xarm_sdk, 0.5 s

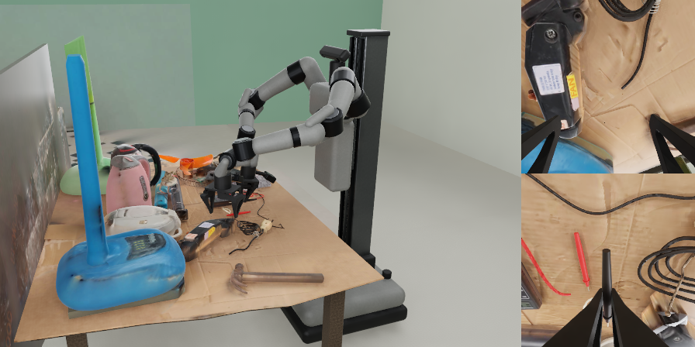R 380 53 80, 14 -2 -99, 3 100 -1, 8. L 519 263 136, 0 0 -100, -71 70 0, 89. Camera 914 1700 813, -32 -88 -34, -94 34 0
right.set_servo_cartesian([380.3, 53.3, 79.6, -179.2, 8.0, 178.2])
right.set_gripper_position(76)
left.set_servo_cartesian([519.5, 263.0, 136.3, -180.0, 0.0, -134.6])
left.set_gripper_position(836)

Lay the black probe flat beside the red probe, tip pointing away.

right.set_servo_cartesian([385.1, 63.4, 25.0, -179.6, 8.6, 179.9])
right.set_gripper_position(0)
left.set_servo_cartesian([519.6, 263.2, 136.3, -180.0, 0.1, -134.6])
left.set_gripper_position(847)
